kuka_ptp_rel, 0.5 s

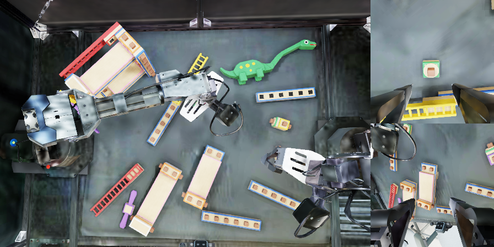R joints 10 -30 27 -5 65 -60, -40 -171 257, -1 46 -89, -31 -84 -44, 52. L joints 17 31 -15 -1 75 53, 144 5 79, -1 2 -100, -80 60 1, 52. Camera -6 5 862, 10 6 -99, 0 -100 -6

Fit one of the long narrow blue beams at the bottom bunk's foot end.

R: PTP_REL {A1 5.07, A2 9.57, A3 -4.37, A4 -1.42, A5 2.20, A6 24.77}
R: GRIP(53.4)
L: PTP_REL {A1 0.00, A2 -0.05, A3 0.10, A4 0.02, A5 -0.02, A6 0.06}
L: GRIP(53.4)
